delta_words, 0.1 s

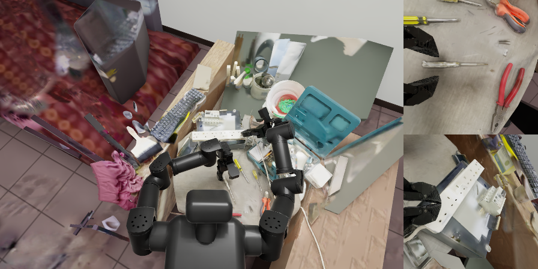R 240 1233 709, -66 70 28, 65 35 67, 0. L 135 1317 454, 9 96 -26, -94 -1 -33, 41. Camera 1384, 0 87 50, 100 0 0

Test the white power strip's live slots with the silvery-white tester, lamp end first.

R down 3 tipaway 1 ccw 2 L right 1 down 4 near 1 tipaway 0 close 1
